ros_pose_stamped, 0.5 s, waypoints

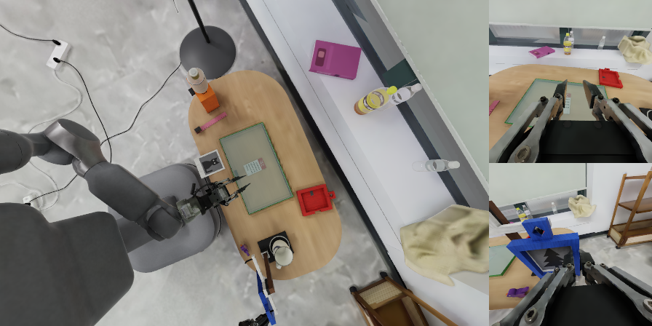R 299 -472 167, 92 3 -39, 1 -100 -4, 14. L 406 29 204, 93 8 -36, 10 -99 3, 32. Camera 411 54 841, 2 6 -100, 93 -37 0
right_pose: {position: {x: 0.2986, y: -0.4718, z: 0.1665}, orientation: {x: -0.834, y: 0.005, z: -0.552, w: 0.021}}
right_gripper: {position: 0.0138}
left_pose: {position: {x: 0.4063, y: 0.0293, z: 0.2035}, orientation: {x: -0.822, y: -0.048, z: -0.567, w: 0.017}}
left_gripper: {position: 0.0315}

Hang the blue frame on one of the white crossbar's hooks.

right_pose: {position: {x: 0.3086, y: -0.4715, z: 0.1462}, orientation: {x: -0.833, y: -0.005, z: -0.553, w: 0.006}}
right_gripper: {position: 0.0000}
left_pose: {position: {x: 0.4062, y: 0.0295, z: 0.2033}, orientation: {x: -0.822, y: -0.047, z: -0.568, w: 0.017}}
left_gripper: {position: 0.0320}
